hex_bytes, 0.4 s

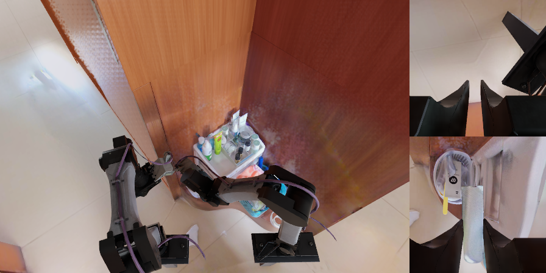R -31 895 396, -26 68 69, 70 -36 61, 23. L -232 777 302, 23 97 10, 47 -2 -88, 13. Camera 1160, -2 82 57, 100 2 0

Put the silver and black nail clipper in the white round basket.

741722A0380D8087DEFFF800800800800800800DBB
